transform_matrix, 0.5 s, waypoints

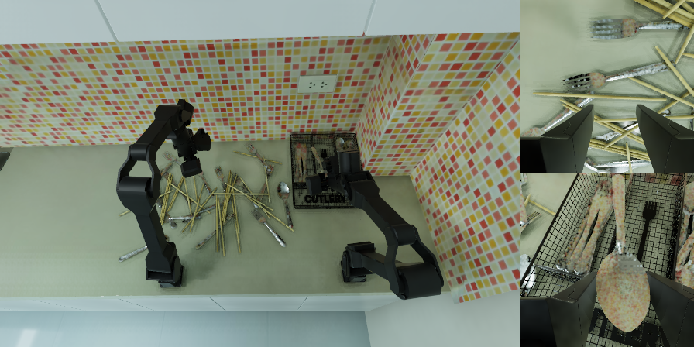R 296 -230 88, 65 18 -74, 23 -97 -4, 37. L 362 232 98, -1 -5 -100, -96 -28 2, 37. Camera -192 -15 896, 54 1 -84, -2 -100 -3
right matrix: 0.729 0.227 0.646 0.296 0.142 -0.973 0.182 -0.230 0.670 -0.041 -0.741 0.088; gripper: 0.037
left matrix: 0.282 -0.960 -0.008 0.362 -0.958 -0.281 -0.052 0.232 0.048 0.023 -0.999 0.098; gripper: 0.037

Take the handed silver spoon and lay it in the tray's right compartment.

right matrix: 0.752 -0.144 0.643 0.333 -0.135 -0.989 -0.064 -0.327 0.645 -0.039 -0.763 0.068; gripper: 0.000
left matrix: 0.813 -0.581 0.038 0.383 -0.578 -0.813 -0.067 0.365 0.070 0.032 -0.997 0.076; gripper: 0.036
